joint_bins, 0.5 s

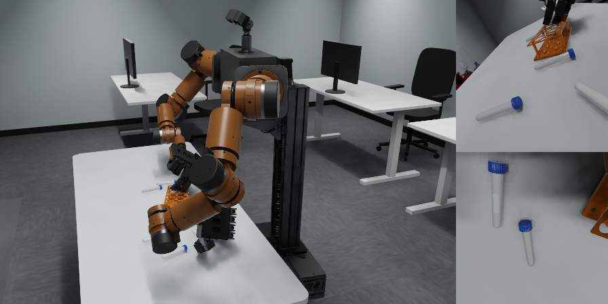R joints 134 -81 3 67 -132 -18 -35, 344 -7 58, 35 -4 -93, -53 -83 -17, 51, tips -94 -72 150, -113 -134 146, -79 -143 150, -37 -90 43, -19 -109 35. L joints -90 -45 -66 70 -95 -112 29, 291 400 21, 36 -68 -63, -82 -56 14, 20, tips -95 80 143, -92 109 145, -58 111 138, -37 91 42, -19 109 35. Torso joints 583. Base. Head 0 60. Camera 551 1799 886, -22 -91 -34, -97 23 0

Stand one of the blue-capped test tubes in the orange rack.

157 140 99 124 120 108 169 84 128 128 128 128 128 127 128 128 128 128 128 128 128 128 128 130 140 131 147 112 131 115 31 128 128 128 128 128 128 128 128 128 128 128 128 128 128 128 128 128 128 128 128 128
